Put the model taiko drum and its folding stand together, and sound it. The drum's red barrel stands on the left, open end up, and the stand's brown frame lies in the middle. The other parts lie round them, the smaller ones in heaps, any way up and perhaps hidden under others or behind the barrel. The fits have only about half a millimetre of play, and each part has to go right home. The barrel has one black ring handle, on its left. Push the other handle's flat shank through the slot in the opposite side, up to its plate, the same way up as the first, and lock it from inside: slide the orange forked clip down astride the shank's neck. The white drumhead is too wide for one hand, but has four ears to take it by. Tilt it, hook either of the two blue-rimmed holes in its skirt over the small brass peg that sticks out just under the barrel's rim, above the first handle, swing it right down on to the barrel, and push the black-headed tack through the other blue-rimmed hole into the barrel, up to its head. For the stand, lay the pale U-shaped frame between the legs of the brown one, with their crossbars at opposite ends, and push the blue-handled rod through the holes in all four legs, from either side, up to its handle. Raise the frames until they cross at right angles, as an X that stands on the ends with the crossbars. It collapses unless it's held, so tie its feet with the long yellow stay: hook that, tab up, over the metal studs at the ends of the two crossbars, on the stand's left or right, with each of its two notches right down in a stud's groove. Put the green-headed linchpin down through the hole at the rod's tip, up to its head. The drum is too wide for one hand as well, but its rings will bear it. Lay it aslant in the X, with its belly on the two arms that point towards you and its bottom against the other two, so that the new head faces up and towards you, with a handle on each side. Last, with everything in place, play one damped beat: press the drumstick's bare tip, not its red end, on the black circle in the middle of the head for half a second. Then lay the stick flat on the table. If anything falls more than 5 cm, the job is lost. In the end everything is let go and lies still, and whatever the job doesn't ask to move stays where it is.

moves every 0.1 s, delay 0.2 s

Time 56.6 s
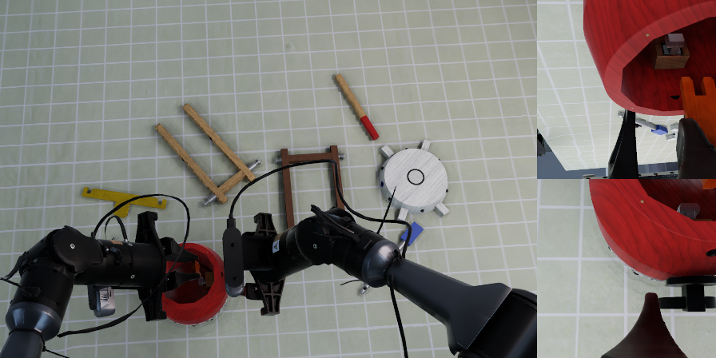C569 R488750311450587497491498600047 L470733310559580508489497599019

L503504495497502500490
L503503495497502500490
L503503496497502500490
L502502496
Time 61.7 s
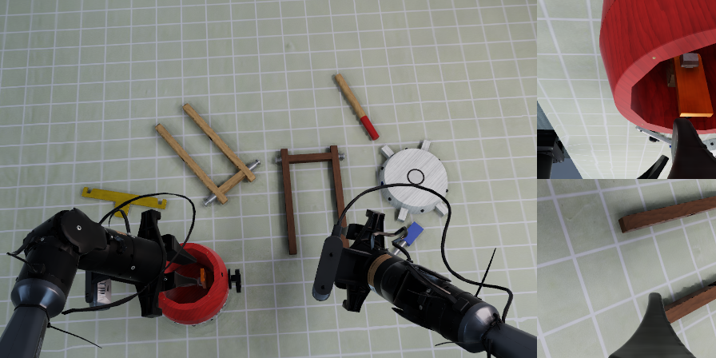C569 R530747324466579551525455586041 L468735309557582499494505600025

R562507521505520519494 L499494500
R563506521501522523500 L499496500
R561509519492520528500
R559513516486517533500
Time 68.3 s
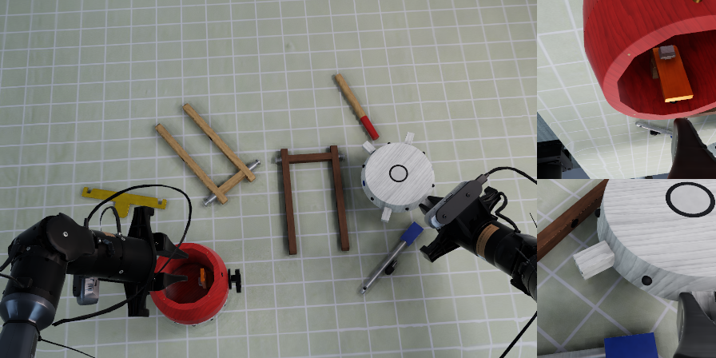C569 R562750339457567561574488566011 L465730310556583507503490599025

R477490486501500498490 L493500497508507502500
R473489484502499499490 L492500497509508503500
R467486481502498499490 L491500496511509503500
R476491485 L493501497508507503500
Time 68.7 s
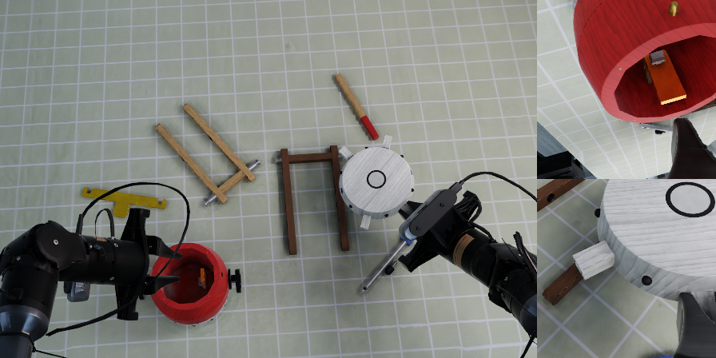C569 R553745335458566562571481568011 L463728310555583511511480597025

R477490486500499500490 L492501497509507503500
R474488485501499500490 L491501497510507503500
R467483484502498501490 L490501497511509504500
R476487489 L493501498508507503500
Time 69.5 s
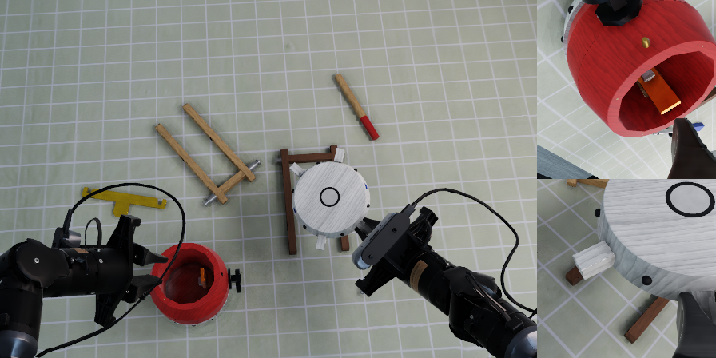C569 R534735326454563562566477572011 L459725309552583521528461588025

R475492488499501502490 L492503497508507504500
R470493486498500500490 L491503497509508505500
R463493483 L489502497511509506500
R474498488 L492502498508507505500
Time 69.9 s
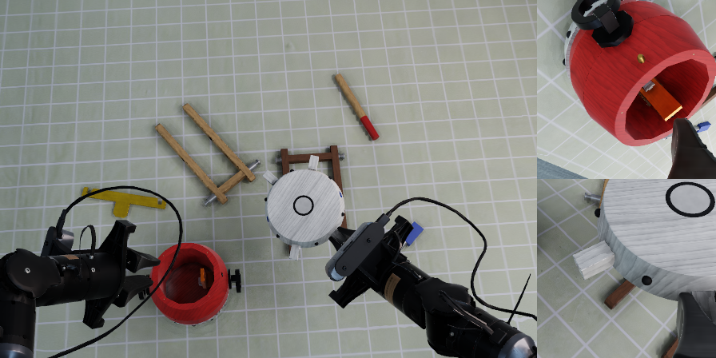C569 R524731321451562562566479573011 L456724308549583525536454581025

R474503487497501498490 L491503498508507505500
R470505486496502497490 L490504497509507506500
R463506483495502497490 L488504497510508507500
R474506487496502497490 L491504498507506506500
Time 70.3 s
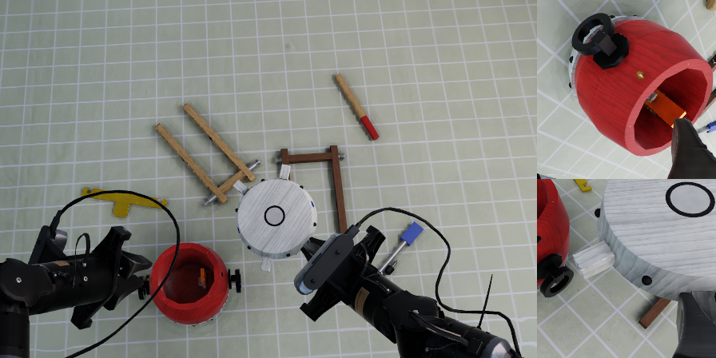C569 R514728316451562561565480573011 L453723307547583530545448573025

R474507487496504497490 L490504499508506506500
R470508485497505496490 L488504498509507507500
R463508482496506495490 L486504498510508508500
R474508486497504496490 L491503499507506506500
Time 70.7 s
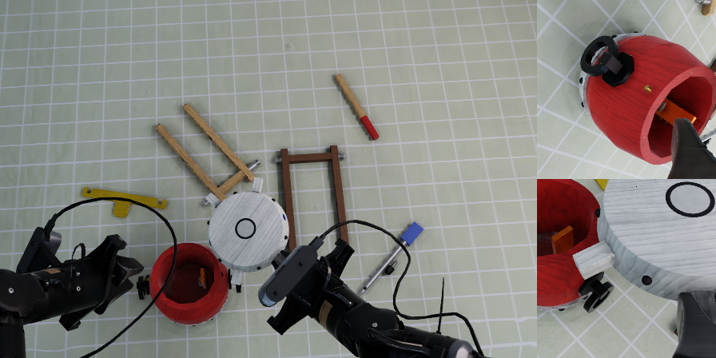C569 R503729311453565560566481573011 L451723306544583535553445564025

R475508486497506497490 L491503499507506507500
R471508484497508497490 L490504498508507508500
R464508481497509497490 L487504498510508509500
R475508485498507497490 L490504499507506507500
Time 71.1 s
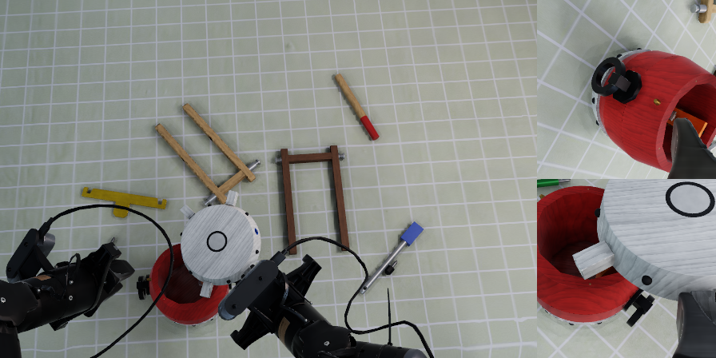C569 R492730306459568560570481569011 L447723306540583540563444554025

R476510485498508497490 L489504499507506508500
R475510486498510497490 L489503499507506508500
R472510485498511497490 L488504499508507509500
R477510486498509497490 L490504499506506507500
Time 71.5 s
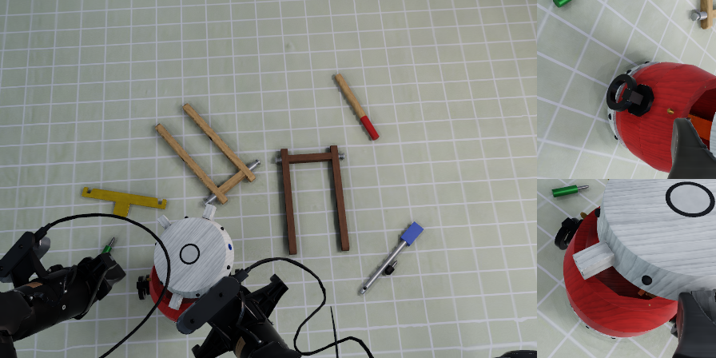C569 R483731301464570562575481564011 L445723305537582543570445545025

R488516490499506497490 L489504499507506508500
R496520493499504498490 L488503499507506509500
R499521496499502498490 L489503499507507509500
R500519497 L490503499506506508500
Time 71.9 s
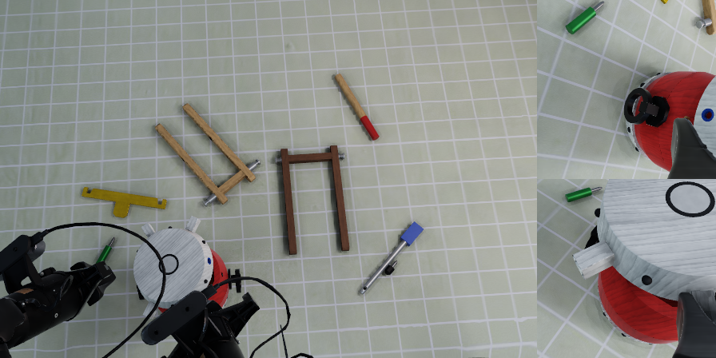C569 R476733297470571564580482557011 L442723304532582547578449536025

R500514497 L493504499504504505500
R500511497 L494504499503504505500
R500508498501499497490 L493504499504504506500
R500508498501499498490 L492503499505505507500
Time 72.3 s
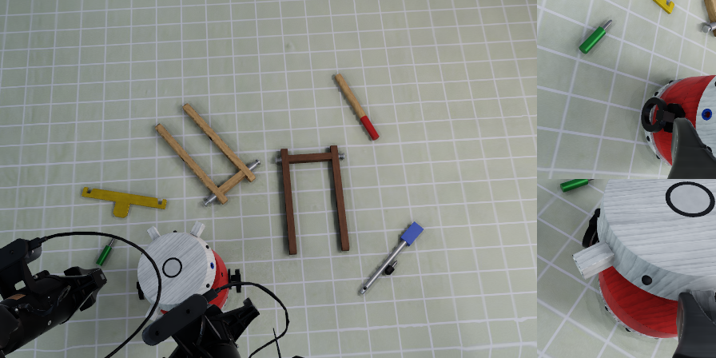C569 R476737297472572564582482555011 L439723304529582550584453528025

R499507497501498498490 L490503499505505508500
R499507497501498498490 L491503499504505507500
R500506498 L495503500503503505500
R500504499 L498504500
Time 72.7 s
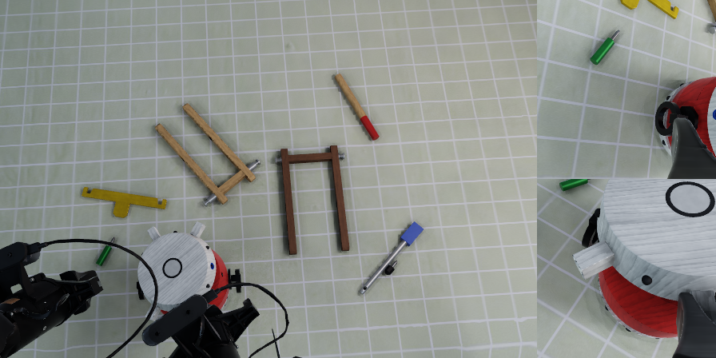C569 R476737297473572564581482555011 L437723303526581552588458521025

R500502499 L499504500
L499504500
L499503500
L499503500
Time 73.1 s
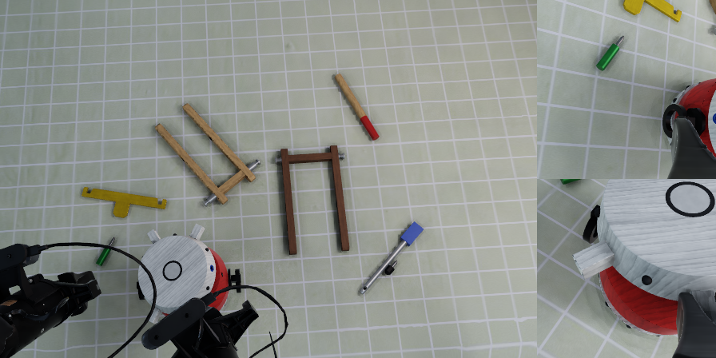C569 R476739296473572564581480556011 L436723303524581554590461519025

hold
hold
hold
hold
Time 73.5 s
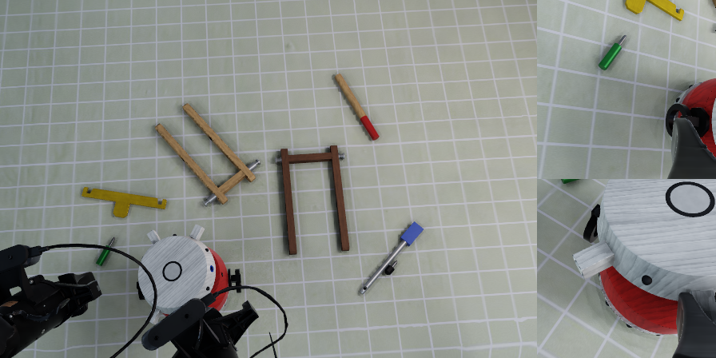C569 R476739296473572564580480556011 L436724303524581554590461519025

hold
R503501500
R505502499500499501490
R506502499
R503498499
R501496500
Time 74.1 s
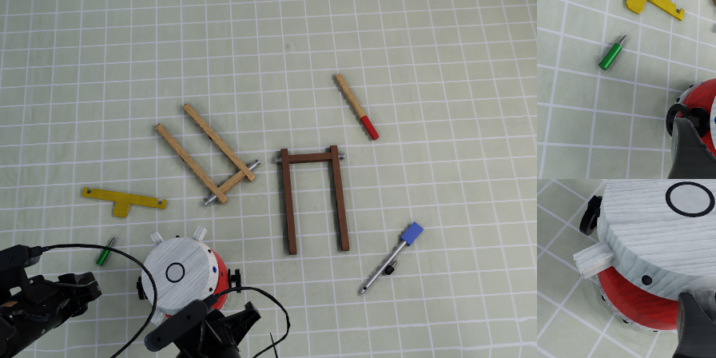C569 R477740296474572564580479557011 L436724303524581554590461519025

R501495500
R500495500
R501495500
R500495500
R500496500
R500497500
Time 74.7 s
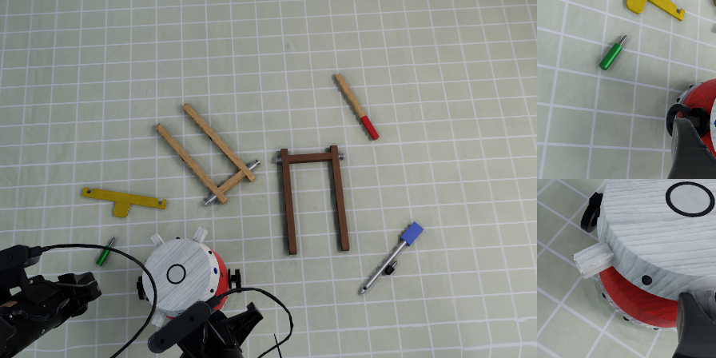C569 R478740296472572564579480557011 L436724303524581554590461519025

hold
hold
hold
hold
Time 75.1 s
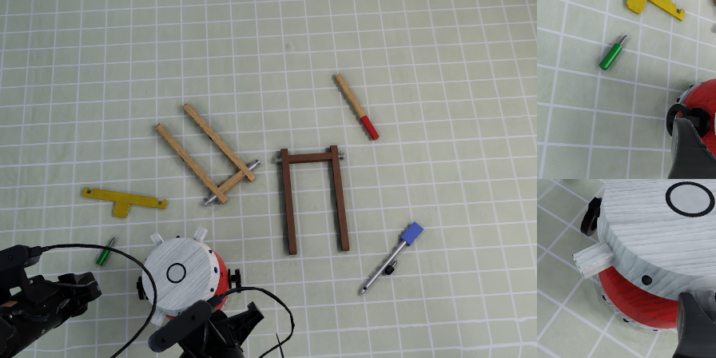C569 R478739296472572564580481557011 L436724303524581554590461519025

R501501500
R502501500
R502501501
R502501501
R502501501500500501490
R503501502
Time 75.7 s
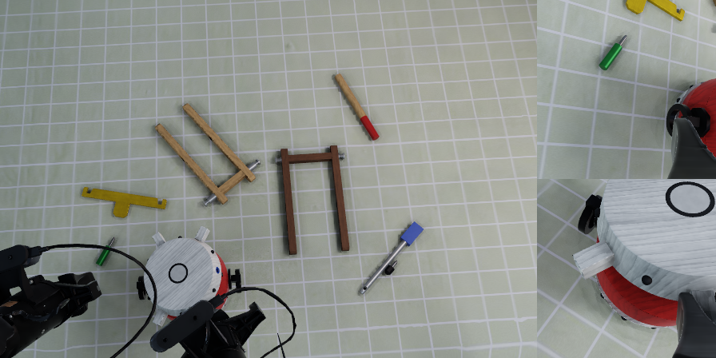C569 R478740296472572564580481557011 L436724303524581554590461519025

R502501502
R502501502500500502490
R502502502
R502502502500500502490
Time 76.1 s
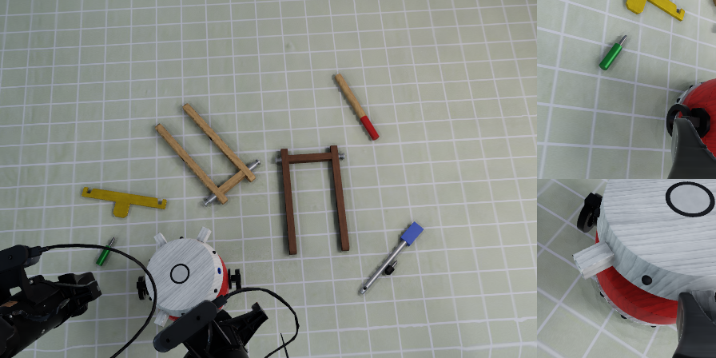C569 R479740296471572563580482557011 L436724303524581554590461519025

R502502502
R502502502500500502490
R502502501
R501501501
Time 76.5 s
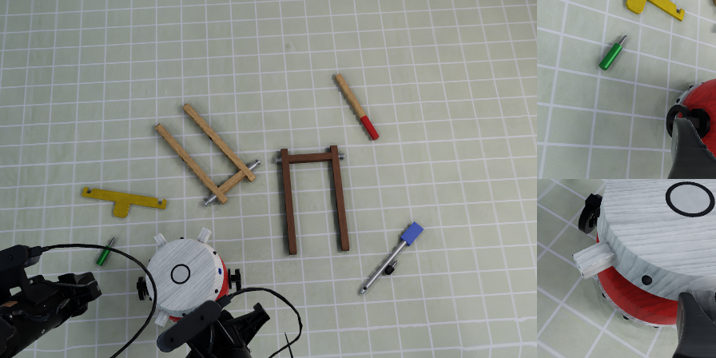C569 R479741296469571563580484557011 L436724303524581554590461519025

R501500502
hold
hold
hold
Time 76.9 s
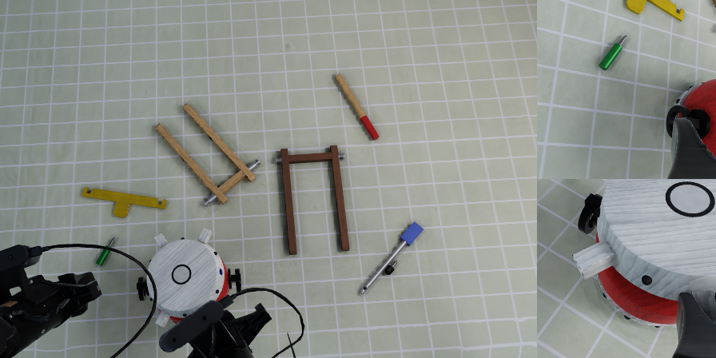C569 R479741296468571563581486557011 L436724303524581554590461519025

R501501501500500501490
R501502501500500502490
R501503500500500503490
R501503501500500504490
R501503501500500504490
R501504501500500504490
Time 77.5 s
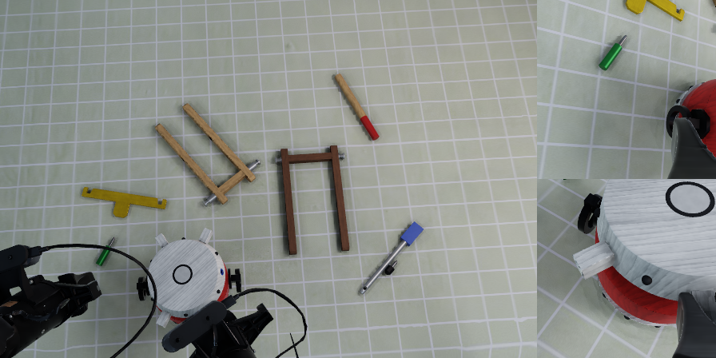C569 R480742296467570563581487558011 L436724303524581554590461519025

R500503500500500504490
R500503500500500504490
R500504500500500505490
R500504500499500505490
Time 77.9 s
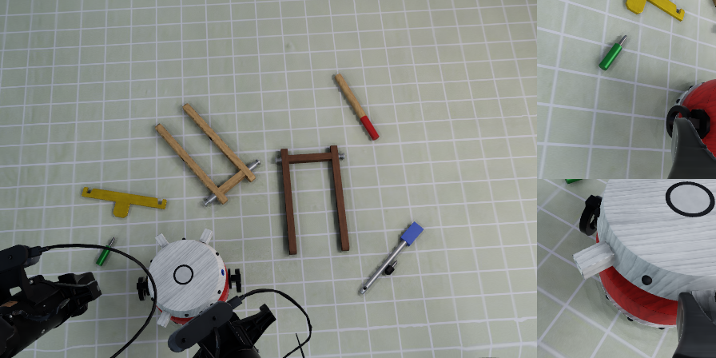C569 R480743296463569563581491558011 L436724303524581554590461519025

R500504500499500505490
R500504500499500505490
R500504500500500505490
R500505500500500505490
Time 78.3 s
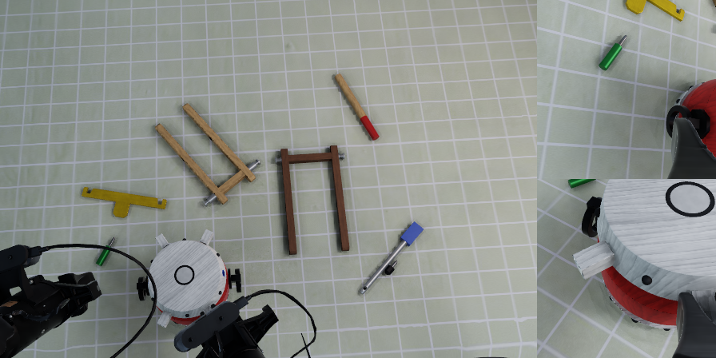C569 R480744296459567562581495558011 L436724303524581554590461519025

R500503500500500504490
hold
hold
hold
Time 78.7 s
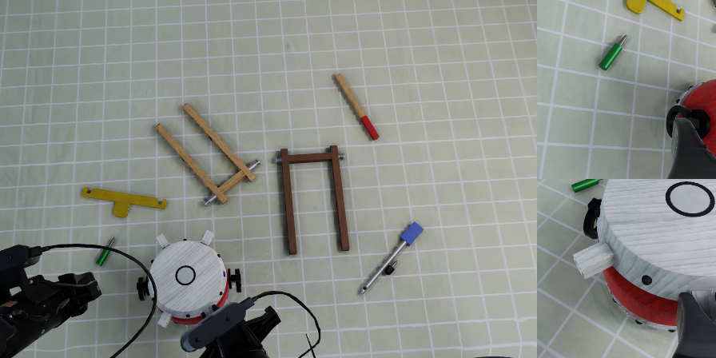C569 R480745296456565562581499558011 L436724303524581554590461519025

hold
R500501500500500500514
R500500500500500500512
R500500500500500500509
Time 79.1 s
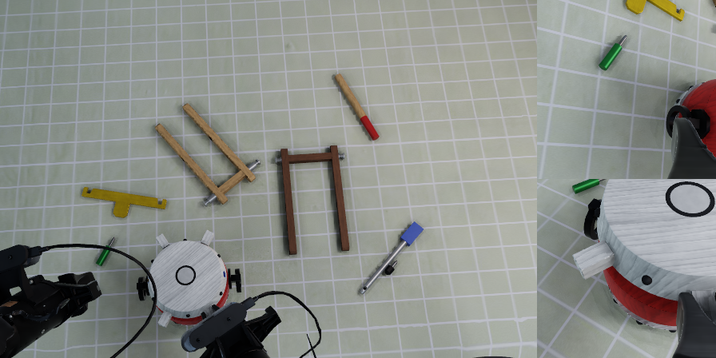C569 R480745296456565562581500558013 L436724303524581554590461519025

hold
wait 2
R504490495
R508479489
R521478494496505499500
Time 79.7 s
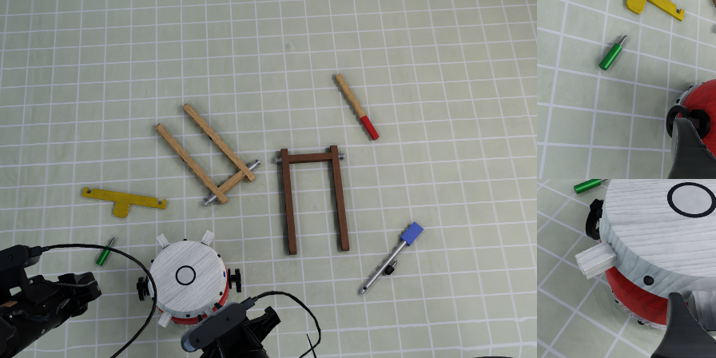C569 R480744296455564562581501558022 L436724303524581554590461519025

R533483500492511499500
R548497513487519499500
R558509522483524499500
R563516529481527499507
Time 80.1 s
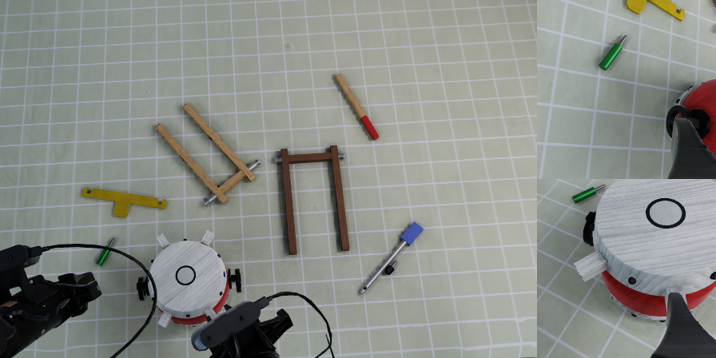C569 R485738294457567561584506553022 L436724303524581554590461519025

R564517529480527499507
R562517527479527500506
R560516526479526501500
R558516525478525501500
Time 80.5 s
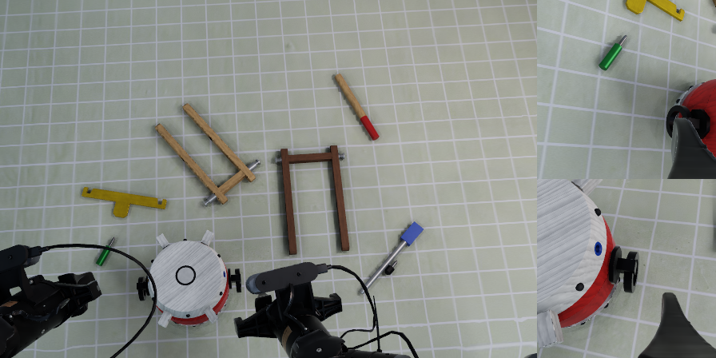C569 R505741304475579557596513523029 L436724303524581554590461519025

R558517524478525501500
R557516523478525502506
R556516523479525502506
R556515524479525502500
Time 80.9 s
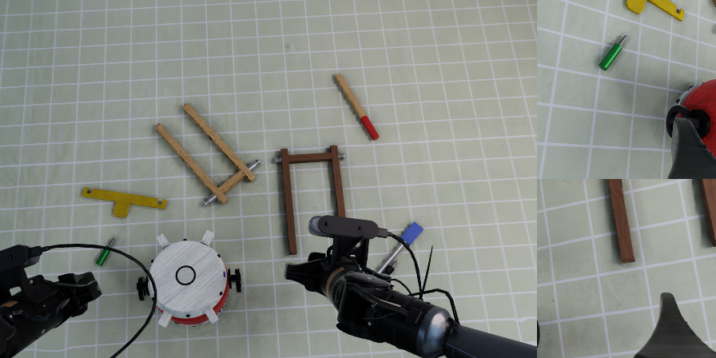C569 R526746313491590542598516489032 L436724303524581554590461519025

R555514524478525502500
R554516524477525502500
R554517524477525503500
R544526520481521503500
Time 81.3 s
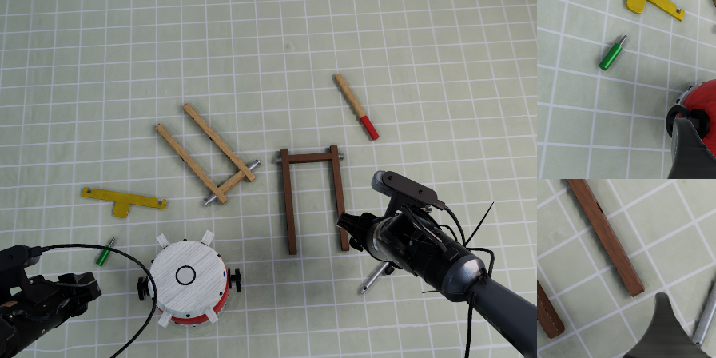C569 R545749322499597524589512456036 L436724303524581554590461519025

R535535515484516502500
R518527507490509502500
R506515503494504502500
R498505501497501502500
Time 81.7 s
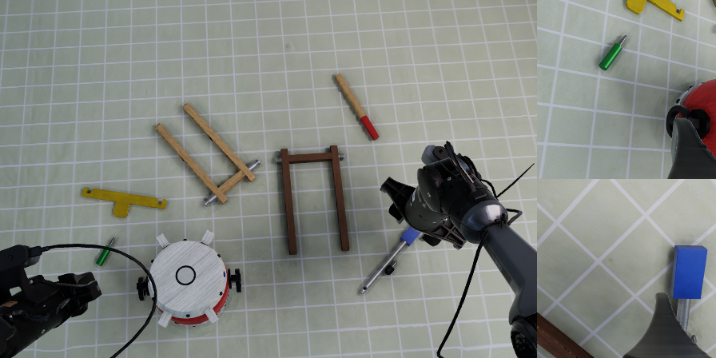C569 R560757328501600505576502435036 L436724303524581554590461519025

R496502501
R497503500
R497503500
R498503499
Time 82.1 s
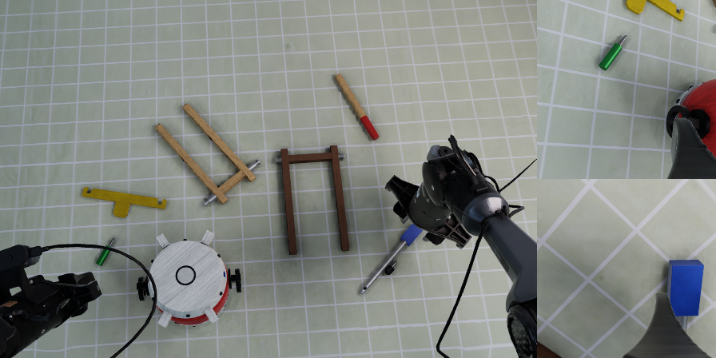C569 R561759329500600503574501433036 L436724303524581554590461519025

hold
hold
hold
hold
